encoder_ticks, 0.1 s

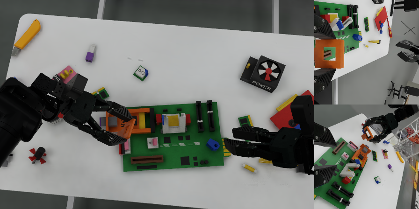R joints -17 -72 37 -121 -76 37 20, 356 -127 230, 19 78 -60, 72 -52 -45, 36. L joints -25 48 -42 -78 27 -2 -79, 368 146 160, -22 -87 -45, -97 15 19, 55. Camera 128 38 1158, 31 3 -95, 10 -99 0
1849,1226,2468,668,1180,2463,2275,36,1758,2592,1570,1161,2352,2027,1154,55

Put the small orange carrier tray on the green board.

1862,1288,2499,735,1285,2373,2391,36,1766,2544,1587,1211,2415,2019,1132,44
